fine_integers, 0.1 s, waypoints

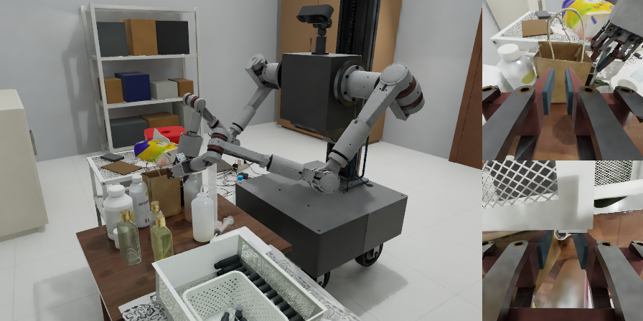R 537 -199 116, 26 -10 -96, -96 11 -27, 28. L 631 -62 204, 5 -89 -46, -100 -6 1, 13. Camera 1051 1022 672, -52 -78 -34, -83 55 0
53746,-19852,11588,-19798,22413,-3761,2783,63054,-6152,20358,16094,-15079,9732,1329

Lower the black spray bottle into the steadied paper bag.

53794,-19807,11471,-19802,22441,-3781,1149,63054,-6158,20361,16128,-15092,9833,1227
